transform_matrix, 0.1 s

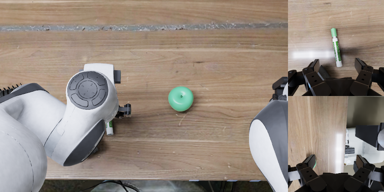R 325 -259 306, -1 1 -100, -100 3 1, 85. L 430 98 103, 18 1 -98, -5 -100 -2, 72. Camera 148 8 1008, 34 -1 -94, -4 -100 0
right matrix: -0.026 -1.000 -0.012 0.325 -1.000 0.026 0.006 -0.259 -0.006 0.012 -1.000 0.306; gripper: 0.085
left matrix: 0.983 -0.053 0.176 0.430 -0.056 -0.998 0.013 0.098 0.175 -0.022 -0.984 0.103; gripper: 0.072

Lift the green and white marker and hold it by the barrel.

left matrix: 0.985 0.043 0.166 0.435 0.043 -0.999 0.005 0.093 0.166 0.002 -0.986 0.084
